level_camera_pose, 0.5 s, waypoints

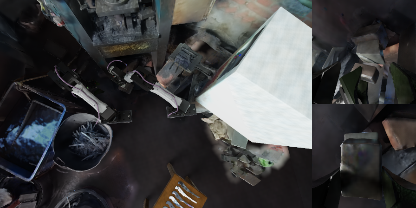R -273 1079 419, -50 80 34, 54 -3 84, 62. L -436 1045 327, 30 95 -9, -55 25 80, 86. Camera 1323, 4 98 18, 100 -4 0
R432770355450580534554497584062 L391761332530595491445525580086

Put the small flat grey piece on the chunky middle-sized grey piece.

R435781353453582533554496584021 L391761332530595491446525580087
